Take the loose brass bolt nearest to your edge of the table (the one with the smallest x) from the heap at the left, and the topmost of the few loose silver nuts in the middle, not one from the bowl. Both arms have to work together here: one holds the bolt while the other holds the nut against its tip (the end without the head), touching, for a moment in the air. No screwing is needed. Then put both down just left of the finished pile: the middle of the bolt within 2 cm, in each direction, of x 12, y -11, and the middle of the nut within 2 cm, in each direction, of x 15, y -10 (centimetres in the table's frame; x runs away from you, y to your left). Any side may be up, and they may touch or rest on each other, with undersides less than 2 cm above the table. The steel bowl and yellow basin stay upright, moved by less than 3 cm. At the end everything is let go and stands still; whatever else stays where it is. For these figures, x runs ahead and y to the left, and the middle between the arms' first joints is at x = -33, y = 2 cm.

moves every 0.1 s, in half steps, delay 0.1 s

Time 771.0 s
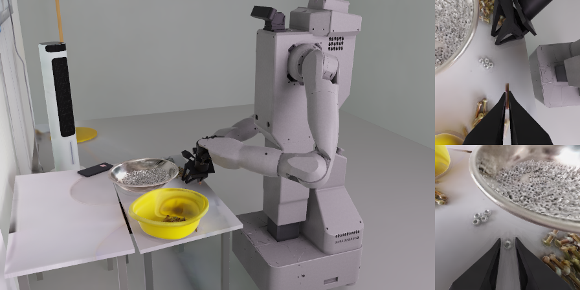C520 R460721717438566457443500582026e569679821 L479705684487586549597500525005e584664613

R510448519499502502500
R516442533499504504500
R520450539499504504500
R514464543499502504500e513474552 L491500526
R505468551497502503500e507470558 L482502557
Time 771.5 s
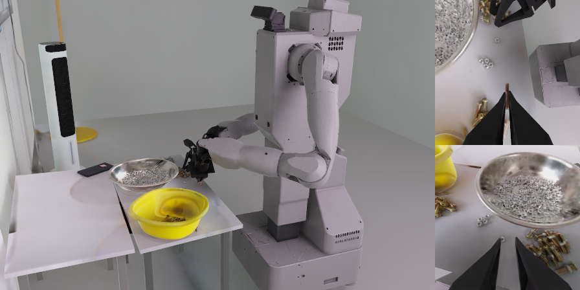C520 R462708723435563458445500584026e571677825 L479706684487586549597500525005e584665614

R497466563498504506500 L474500578
R498478542 L480492563
R502486535499502502500 L478492556
R502484543497502501500 L475500557e472524547
R493478561498504506500e511466553 L468506565e466526558
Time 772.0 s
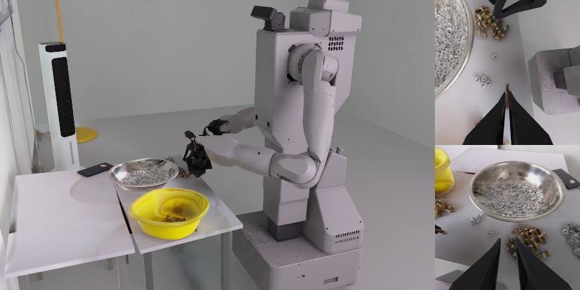C520 R461702734432560458448500585026e573672834 L475707698488587548597500525005e577669621

R495486545e502472541 L482500562
R497492539499500502500 L488504564
R493488549497502503500 L480514561
R489484560497504503500 L471518562
R493492544 L476506549
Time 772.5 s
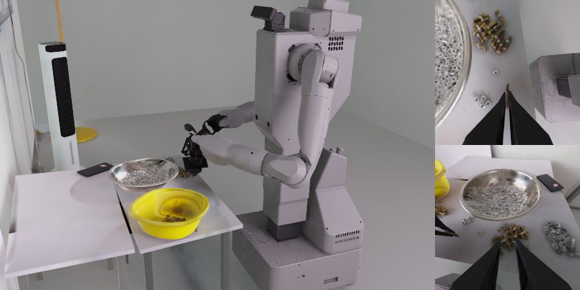C520 R457697747428556459451500587026e576666843 L470711711488587548597499525005e572673631

R498496529499502502500 L487512542e491518543
R499496527 L488522532e500518542
R497496533497502501500 L487530525
R495498532 L497528531
R496498522499500502500 L499522525
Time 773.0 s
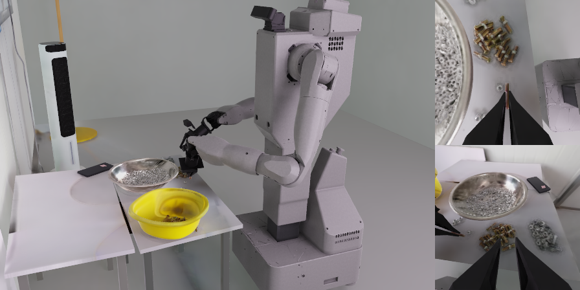C520 R455695756426555461453500588026e578661848 L466715718487587548596500527005e568676640

R498500516 L494510523
R499498515 L495508519
R499500515498502499500 L495510513e506510524
R500500506 L498512510e508512524
R502502501 L504514512
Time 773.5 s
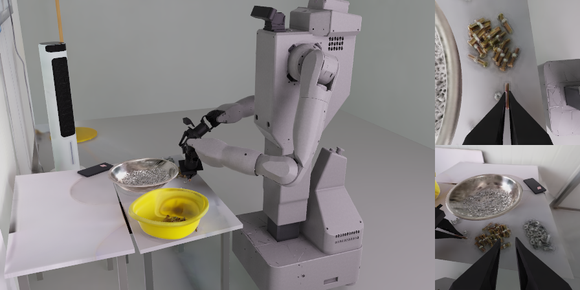C520 R454694760425554461454500589026e578659850 L465719721487587547596500527005e568677644

L503512510
L501508504
L500500506
L500498506
L500496506
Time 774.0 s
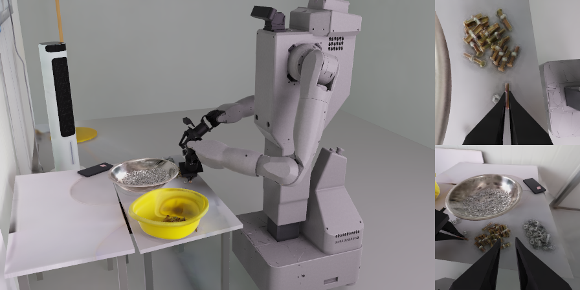C520 R454694760425554461454500589026e579659850 L466721722488587548596499526005e569678646

L500496506
L500498506
L501500504
L501498504
hold
hold
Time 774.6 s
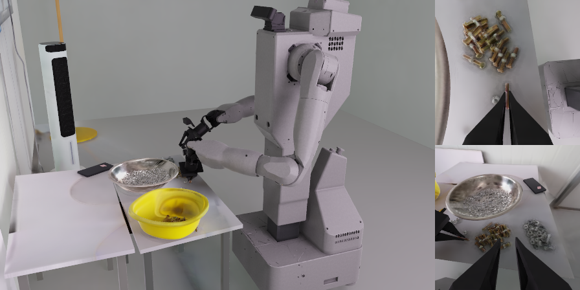C520 R454694760425554461454500589026e579659850 L466721722487587548597500526005e569678646

hold
L500500500500500500523
L498500499500500500523
L500482500500500500519
L500462500
L509430480
L514406456e507488462
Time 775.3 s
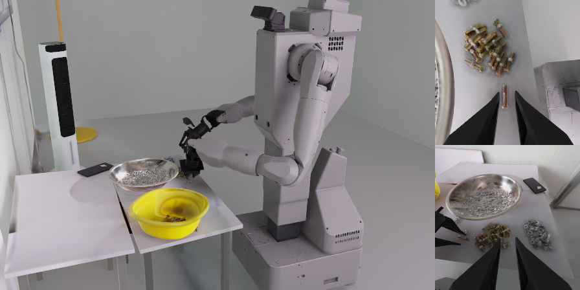C520 R454694760425554461454500589026e579659850 L467717724488586550597500524027e569678645

L522412421e525486443
L528430399497494501500
L529470432
L522502470
L509512499
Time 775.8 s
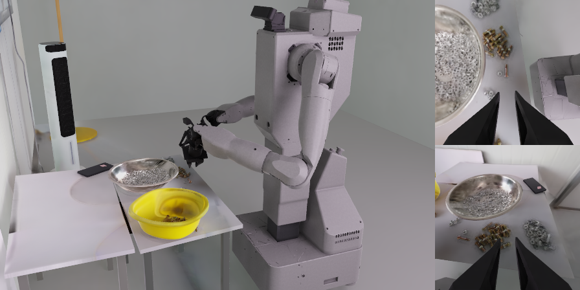C520 R454694760425554461454500589026e579659850 L471699708486586549597502525027e573675634

L506504506
hold
L499500496
L499500496
hold
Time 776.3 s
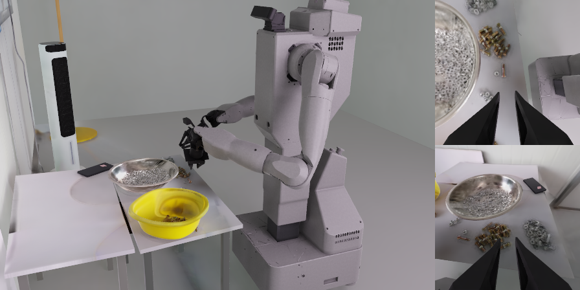C520 R454694760425554461454500589026e579659850 L472701710487586549597500525027e573675634

hold
hold
hold
hold
hold
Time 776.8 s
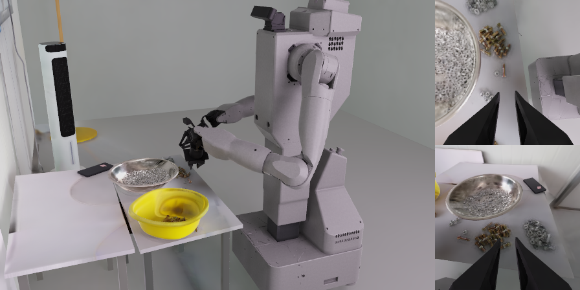C520 R454694760425554461454500589026e579659850 L472701709487586549597500525027e573675634

hold
hold
hold
hold
hold
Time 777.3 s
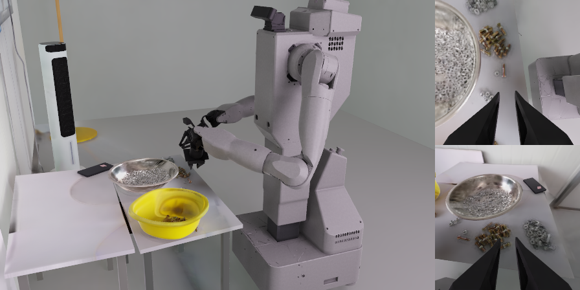C520 R454694760425554461454500589026e579659850 L472701709487586549597500525027e573675634

done
